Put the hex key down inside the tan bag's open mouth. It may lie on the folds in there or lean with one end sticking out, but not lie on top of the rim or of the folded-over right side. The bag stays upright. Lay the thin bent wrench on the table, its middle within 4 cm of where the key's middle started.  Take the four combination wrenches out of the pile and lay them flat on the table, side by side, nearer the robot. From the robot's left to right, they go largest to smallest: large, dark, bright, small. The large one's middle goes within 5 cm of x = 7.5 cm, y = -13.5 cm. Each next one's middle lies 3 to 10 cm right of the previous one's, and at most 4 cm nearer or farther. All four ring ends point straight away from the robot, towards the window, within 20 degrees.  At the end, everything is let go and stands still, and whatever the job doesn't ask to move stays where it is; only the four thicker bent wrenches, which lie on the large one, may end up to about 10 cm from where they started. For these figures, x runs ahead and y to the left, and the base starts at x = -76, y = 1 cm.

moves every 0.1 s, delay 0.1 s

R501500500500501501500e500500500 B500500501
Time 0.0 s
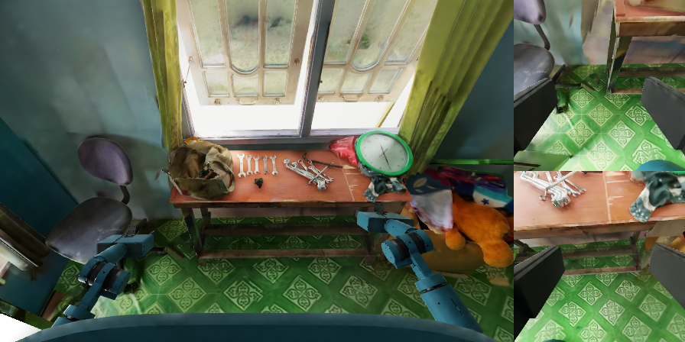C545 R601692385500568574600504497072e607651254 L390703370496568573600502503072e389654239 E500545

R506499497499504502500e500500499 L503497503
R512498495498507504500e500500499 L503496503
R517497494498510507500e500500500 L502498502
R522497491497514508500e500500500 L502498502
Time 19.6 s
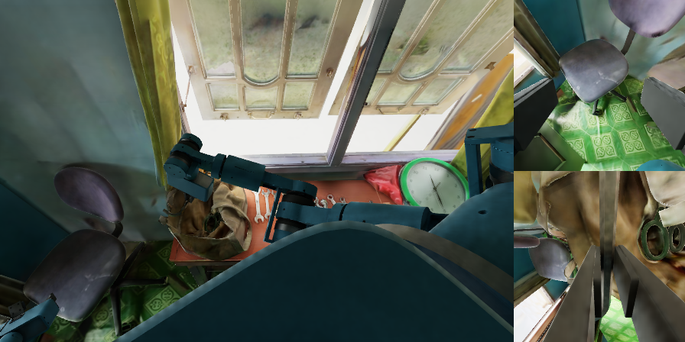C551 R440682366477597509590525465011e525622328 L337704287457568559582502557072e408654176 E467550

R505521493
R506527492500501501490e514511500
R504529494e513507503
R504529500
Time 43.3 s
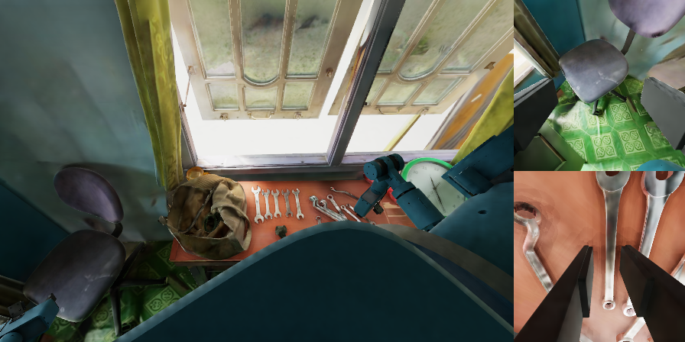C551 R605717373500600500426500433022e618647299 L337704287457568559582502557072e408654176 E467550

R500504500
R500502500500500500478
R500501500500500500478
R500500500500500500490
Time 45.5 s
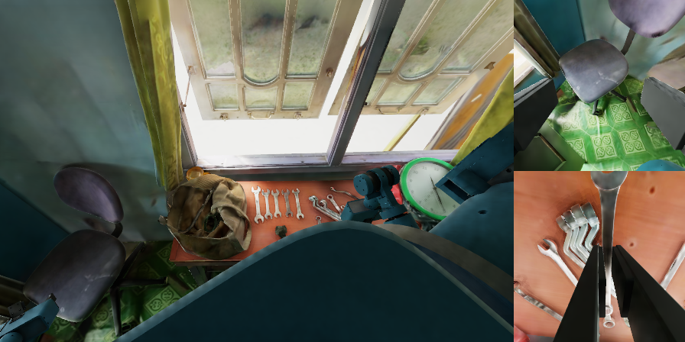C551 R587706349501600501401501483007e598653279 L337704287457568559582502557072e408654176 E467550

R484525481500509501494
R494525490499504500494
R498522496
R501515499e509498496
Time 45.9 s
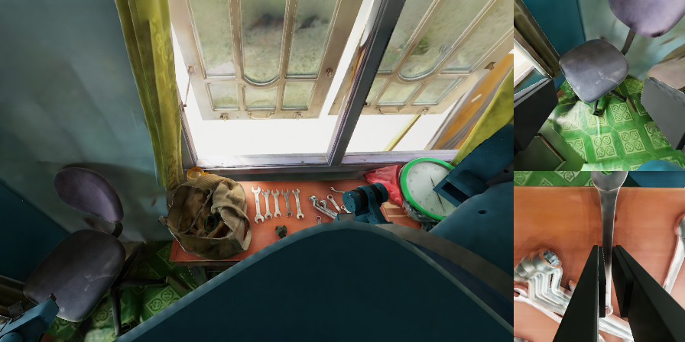C551 R581715342500600500400500496007e590653269 L337704287457568559582502557072e408654176 E467550

R501510499e511498497
R501505499500500500516
R500501499500500500516
R500500500500500500511
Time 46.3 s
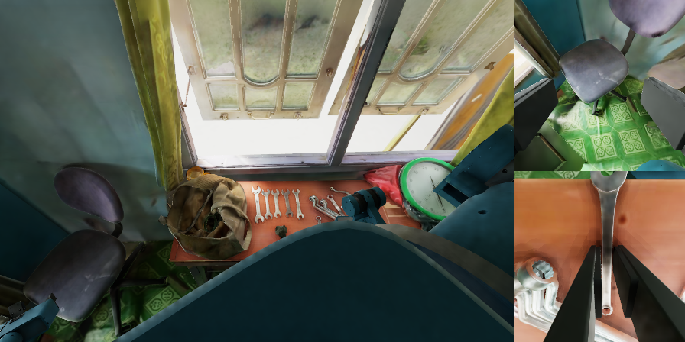C551 R582718342500600500400500496017e593653268 L337704287457568559582502557072e408654176 E467550

hold
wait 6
R500492500
R500484500
R502474504
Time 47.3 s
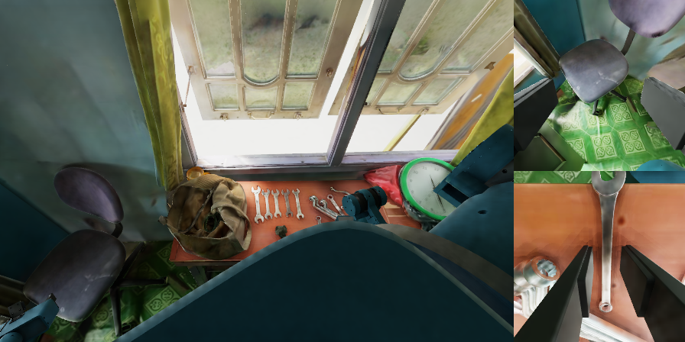C551 R582716341500600500400500497023e593653269 L337704287457568559582502557072e408654176 E467550

R503467506
R513478524501485500500
R523490540501471500500
R530496546501468499500
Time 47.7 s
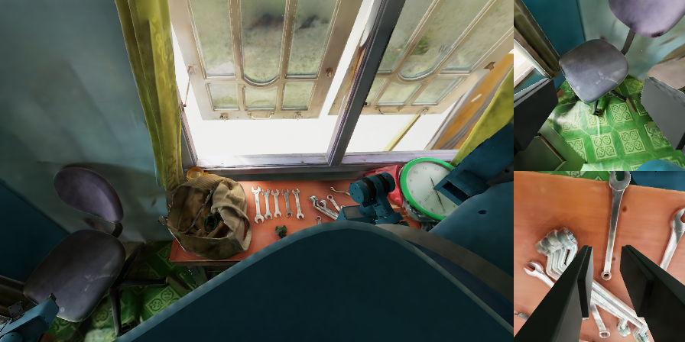C551 R586707347500600499402500481023e598653277 L337704287457568559582502557072e408654176 E467550

R531498548501469500500
R527501541501474500500
R523503533501479499500
R512508517500490499500
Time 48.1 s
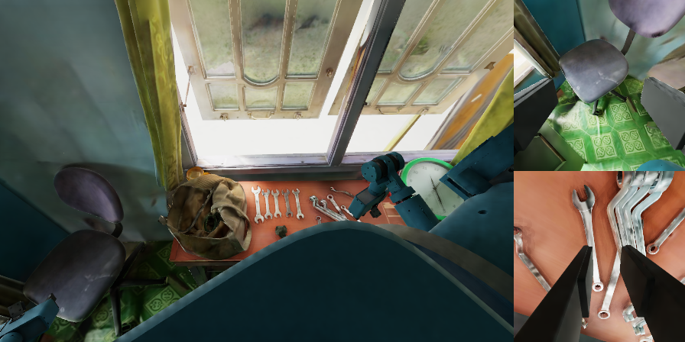C551 R597707365500600500419500441023e613649294 L337704287457568559582502557072e408654176 E467550

R505512505
R500509500
R500502500
hold
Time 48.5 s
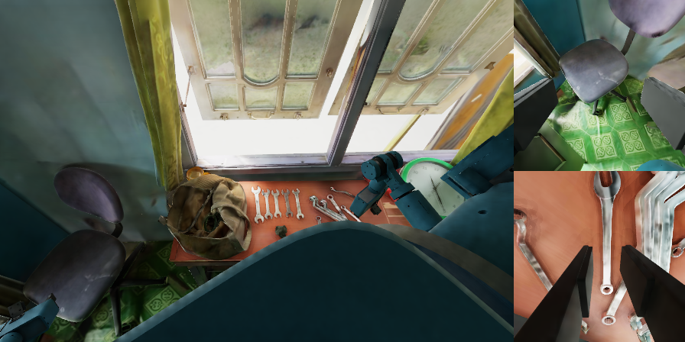C551 R599710368500600500422500437023e616648296 L337704287457568559582502557072e408654176 E467550

hold
R499508499500499500500
R498515499500498500500
R498517498
R500517499
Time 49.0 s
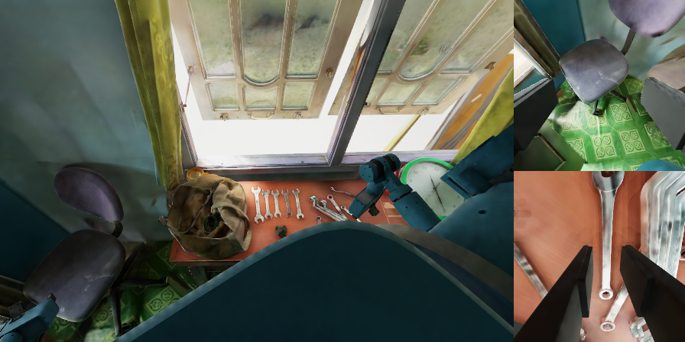C551 R598714369500600501423500436023e615649296 L337704287457568559582502557072e408654176 E467550

R500513499
R500508499
R500504500500500500478
R500501500500500500478
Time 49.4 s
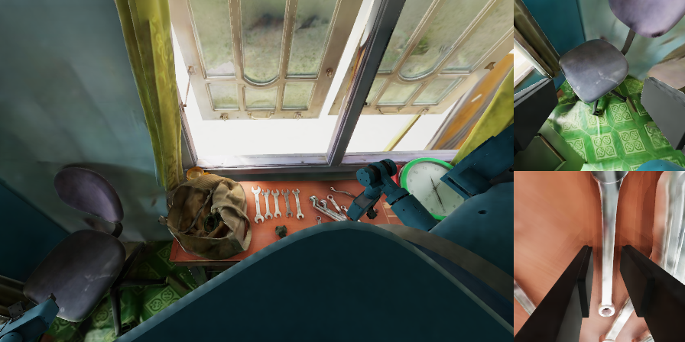C551 R598718369500600501423500436017e615649295 L337704287457568559582502557072e408654176 E467550

R500500500500500500490
R500500500500500500493
R500500500500500500493
R500500499500500500493
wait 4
R500491500
R500482500
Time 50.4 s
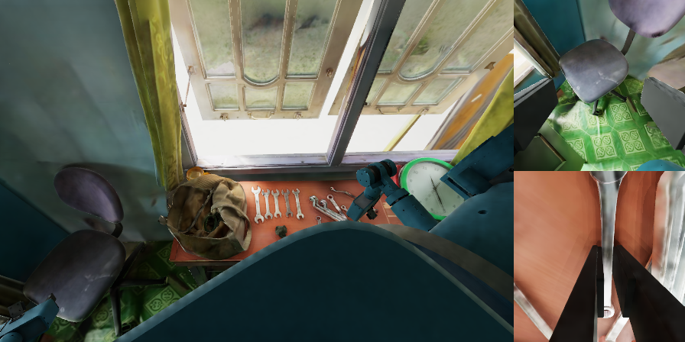C551 R598718368500600501423500436008e615649295 L337704287457568559582502557072e408654176 E467550

R496471499500501500493
R493463496500503500493
R476476483501517500493
R460492469500530500493
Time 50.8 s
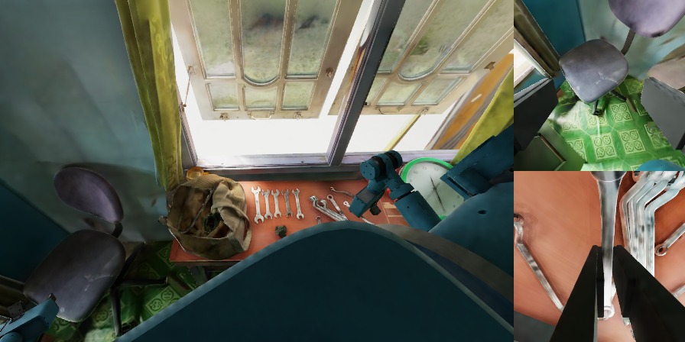C551 R595706366501600500419501442009e612649294 L337704287457568559582502557072e408654176 E467550

R450501461499532501492
R450502462500532501492e438510461
R461512469500525501492e451505464
R470521476499517501492
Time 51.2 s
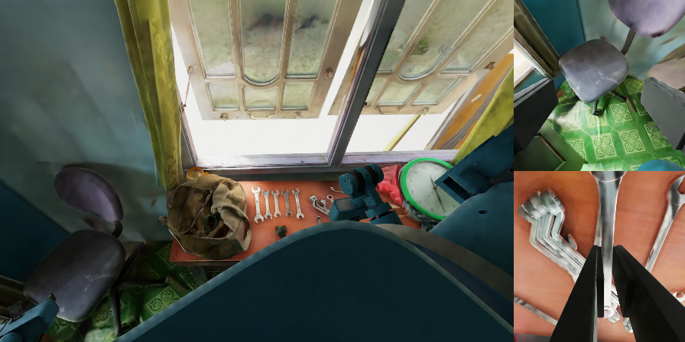C551 R577706351501600501401501485009e592654282 L337704287457568559582502557072e408654176 E467550

R486525487499508500492
R496526496
R501519499
R500512499e510499498
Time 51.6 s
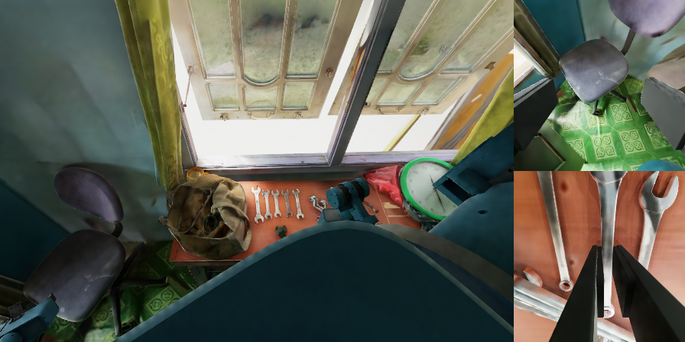C551 R571716347500600500400500496009e586654275 L337704287457568559582502557072e408654176 E467550

R500505499500500500515e510499500
R502501500500500500515
R501500500500500500511
hold
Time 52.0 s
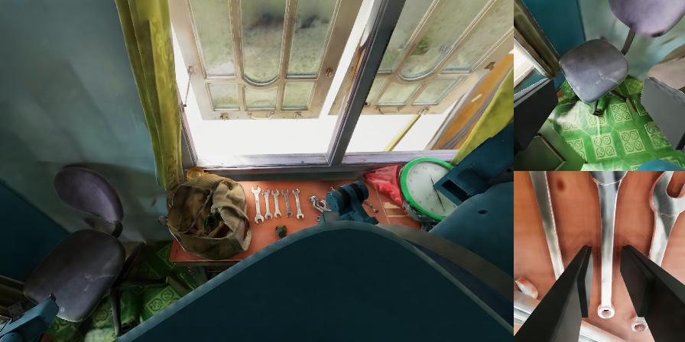C551 R572718346500600500400500496023e588654275 L337704287457568559582502557072e408654176 E467550

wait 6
R500492500
R499484500
R501473505
R502465509501499500500
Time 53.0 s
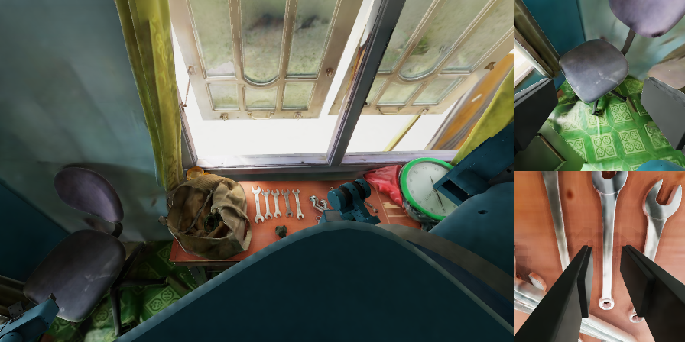C551 R572714346501600499400501496023e588654277 L337704287457568559582502557072e408654176 E467550

R508476532501491500500
R514490550500484501500
R518494558501484500500
R518495557501485499500
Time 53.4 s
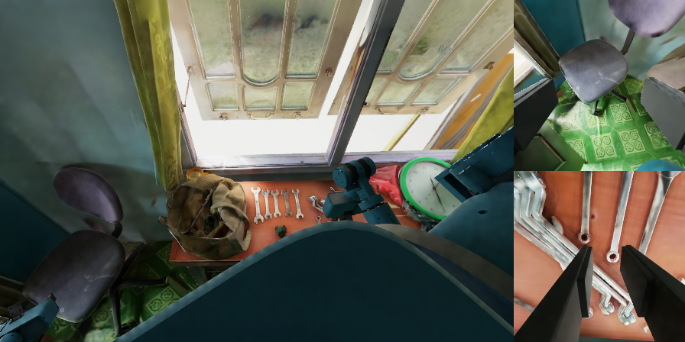C551 R576705360500600499402500480023e592654292 L337704287457568559582502557072e408654176 E467550

R516496549501486500500
R513497540501488500500
R508504523500494500500
R504510510
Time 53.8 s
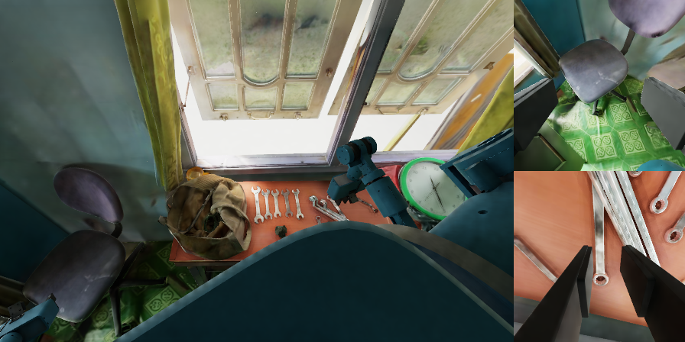C551 R582705379500600500408500462023e598651309 L337704287457568559582502557072e408654176 E467550

R501507502
hold
hold
hold
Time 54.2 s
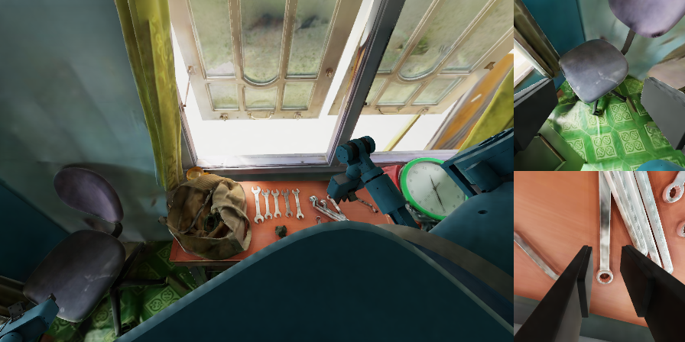C551 R582707381500600500408500461023e598650310 L337704287457568559582502557072e408654176 E467550

R500507500
R500513499500500499500
R500518499
R499521499
R500517498
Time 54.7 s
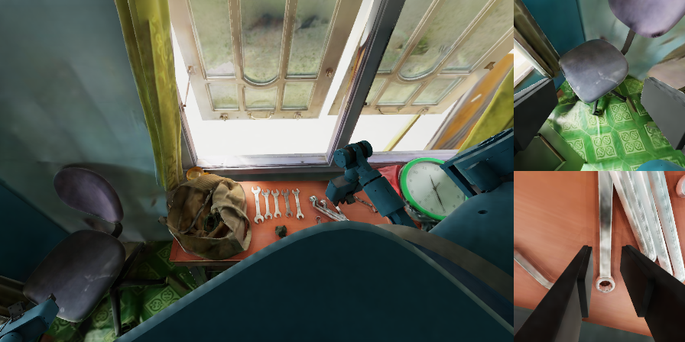C551 R582712381500600501408500462023e598651309 L337704287457568559582502557072e408654176 E467550

R500514499
R500510500
R500506500
R500503500500500500478
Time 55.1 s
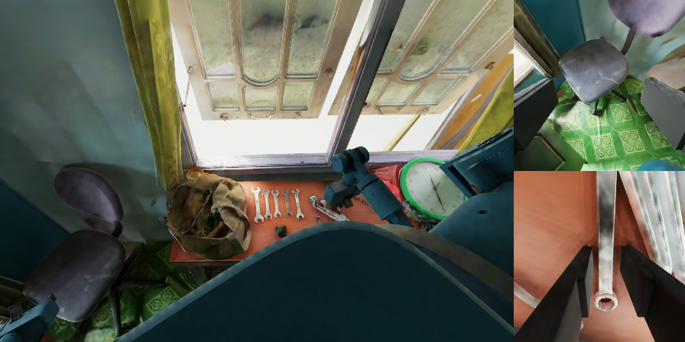C551 R582718381500600500408500462023e598651308 L337704287457568559582502557072e408654176 E467550

R500501500500500500478
R501500500500500500489
R500500499500500500489
R500500500500500500489
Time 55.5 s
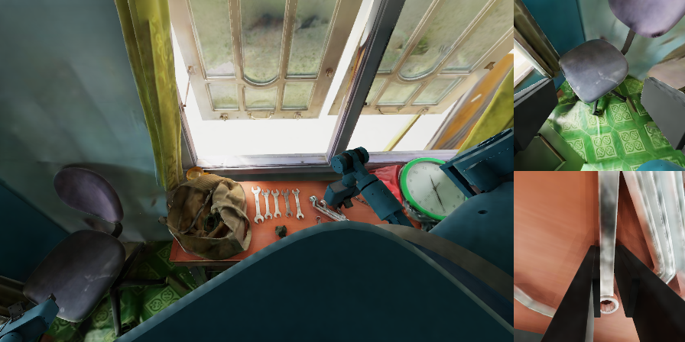C551 R582718381500600500408501461012e598651308 L337704287457568559582502557072e408654176 E467550

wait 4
R500500503500496500490
R501500507500491500490
R501500509500490500490
R501500509500490500490
R501497509502492501490
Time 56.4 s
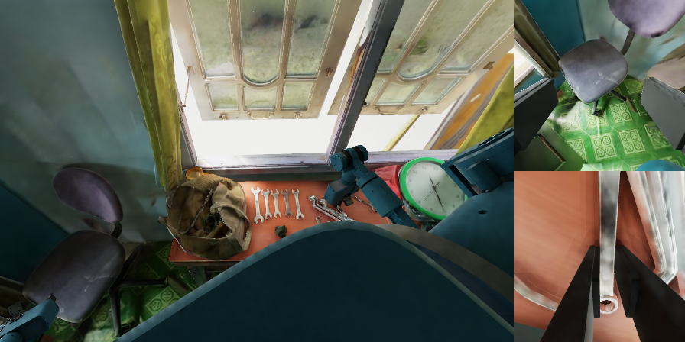C551 R582718384500600500413500451012e600650310 L337704287457568559582502557072e408654176 E467550

R501494509504493502490
R502489508508495505490
R501485507512497508490
R502484506513498509490
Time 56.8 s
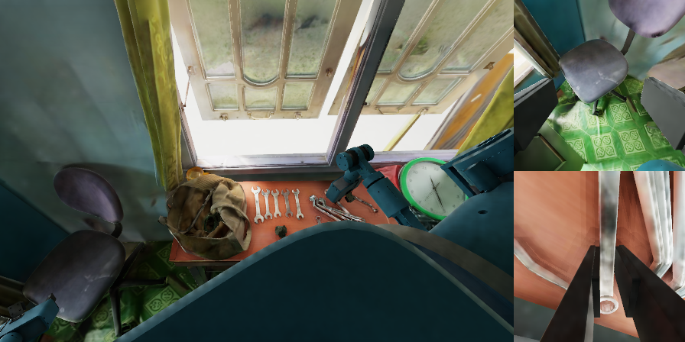C551 R581715388494599510418501442012e604650308 L337704286457568559582502557072e408654176 E467550

R503483506512499509490
R504485506511500508490
R502485509512500508490
R500487512511500507490
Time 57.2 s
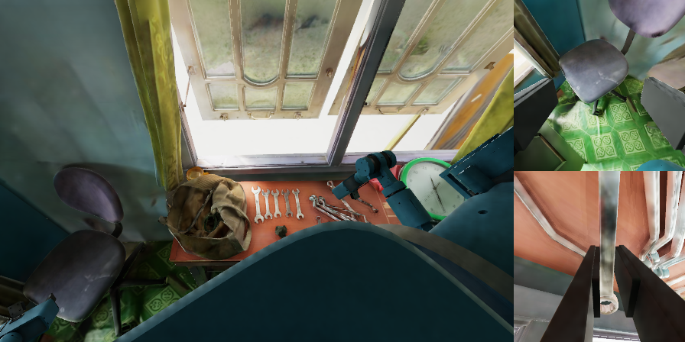C551 R582707392481594528419501441012e610650298 L337704287457568559582502557072e408654176 E467550

R499488514508500506490
R498480513504500504490
R498472512e496500515
R493479501491508495490e480502528
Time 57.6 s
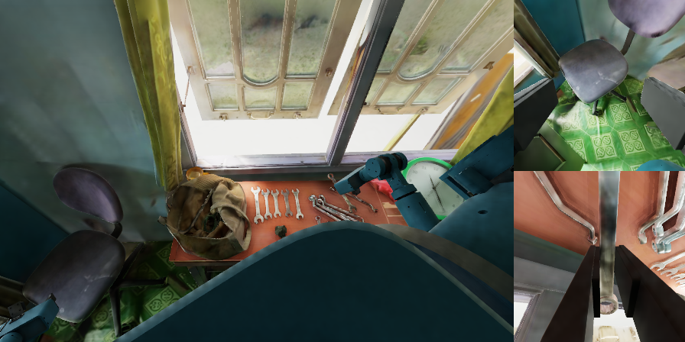C551 R581701396474589536419500441012e610650297 L337704287457568559582502557072e408654176 E467550

R488488490482515491490
R483490487480515490490
R483492485479516490490
R485494489484513492490
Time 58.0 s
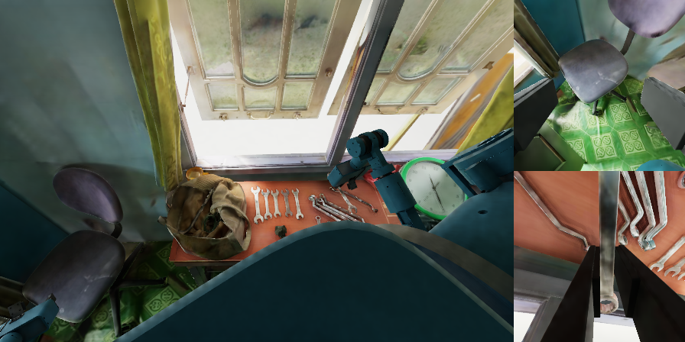C551 R578695391492599515408499460012e599650311 L337704287457568559582502557072e408654176 E467550

R488495492488510494490
R493498496493505497490
R497499501
hold
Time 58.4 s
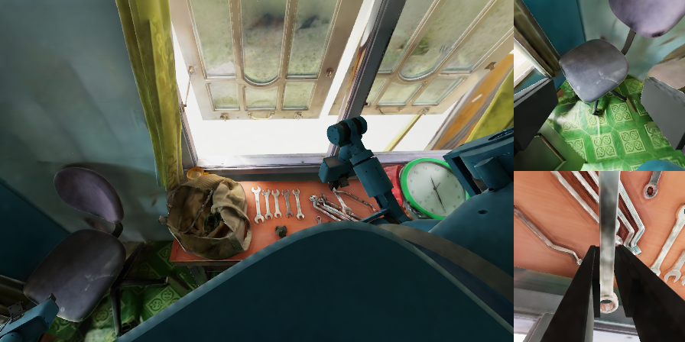C551 R573694388500600500404500471012e589648321 L337704287457568559582502557072e408654176 E467550

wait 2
R495502495500502500490
R491504490500504500490
R484509481500506500490
R479512475500507500490
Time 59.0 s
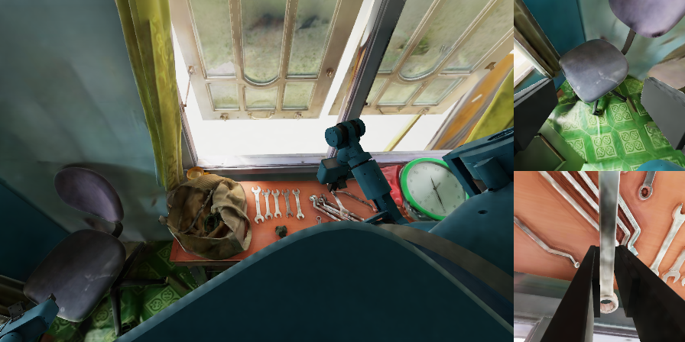C551 R571695385500600500403500476012e587649318 L337704287457568559582502557072e408654176 E467550

R472515468500509500490
R467517462500511500490
R466519462499511501490
R468519464499511501490
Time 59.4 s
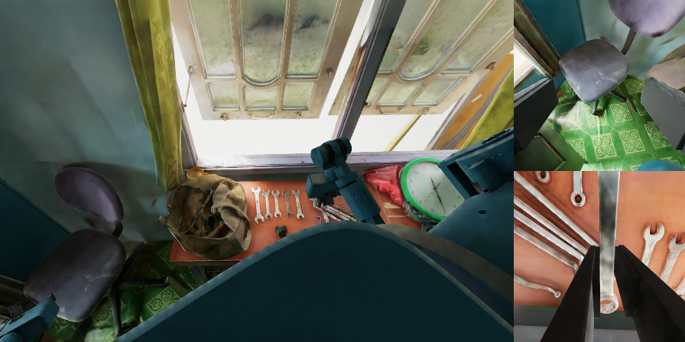C551 R560702372501600501400501491012e580653305 L337704287457568559582502557072e408654176 E467550

R479524475500507500490
R488529485500503500490
R496527492
R499522497
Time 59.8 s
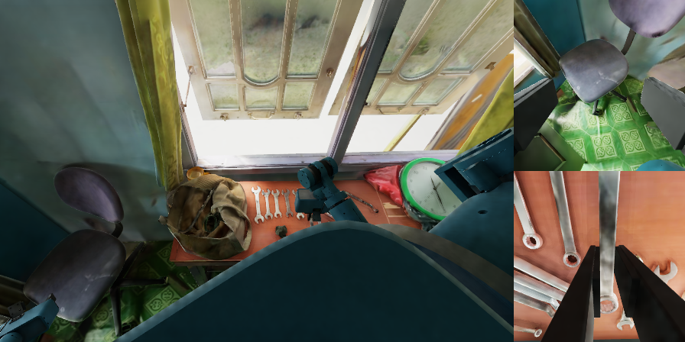C551 R552712363500600501400500500012e575654294 L337704287457568559582502557072e408654176 E467550

R500515499
R500510499
R500505500500500500514e507500502
R501501500500500500513e507500503
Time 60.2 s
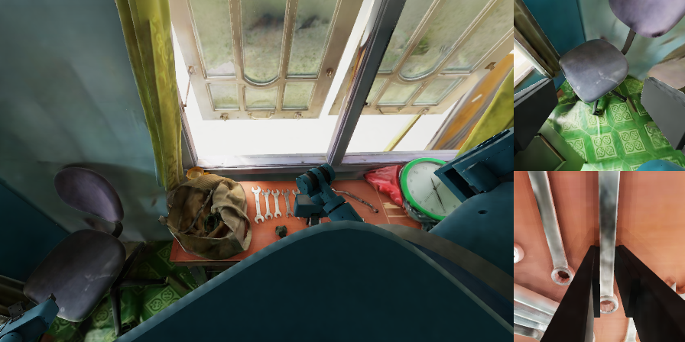C551 R551718363500600501400500500013e576654292 L337704287457568559582502557072e408654176 E467550

R502499500500500500510
hold
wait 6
R500492500
R500483500
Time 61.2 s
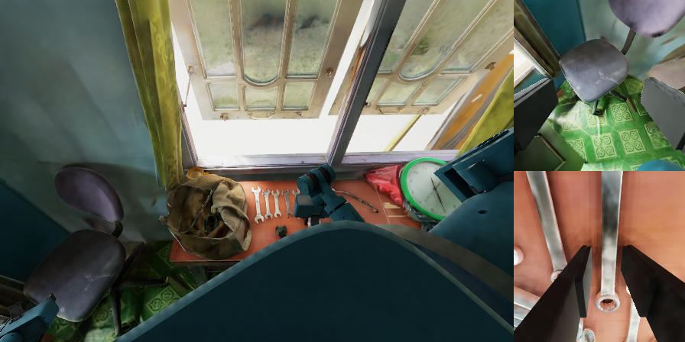C551 R552717362500600501400500500025e577654293 L337704287457568559582502557072e408654176 E467550

R502470500
R504460499
R518456495500500500517
R532455491500500500517
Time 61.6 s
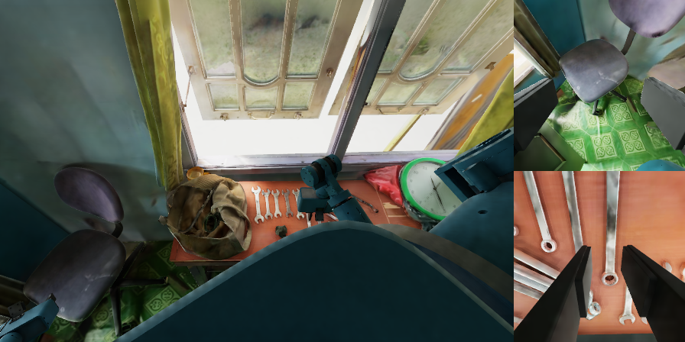C551 R554704361500600500400500500029e577654295 L337704286457568559582502557072e408654176 E467550

R538457489501500500524
R540458488501500500516
R534466490501500500517
R528471492501500500511
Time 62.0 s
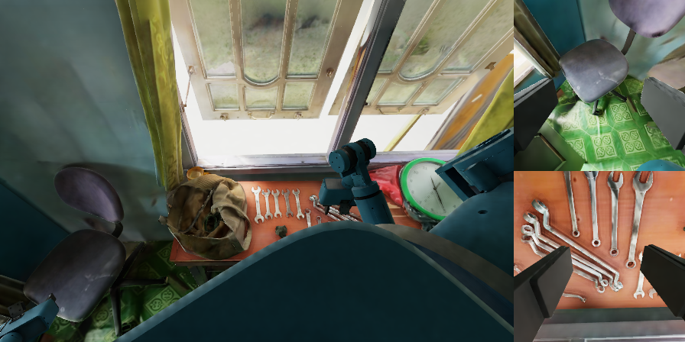C551 R570685356500600500400500500060e582654298 L337704287457568559582502557072e408654176 E467550

R519480494500500500509
R512487497
R506494499
R502498501
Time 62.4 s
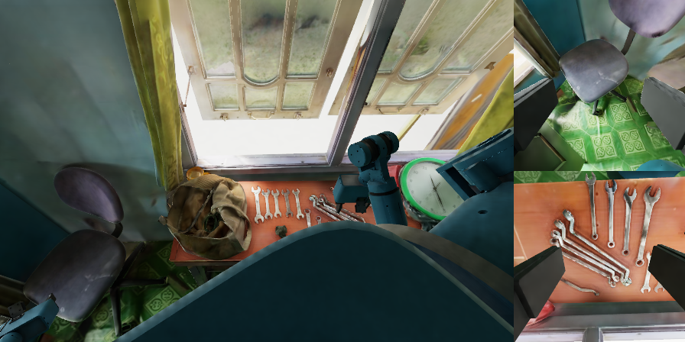C551 R577678353500600500400500500071e586654300 L337704287457568559582502557072e408654176 E467550

hold
hold
hold
hold
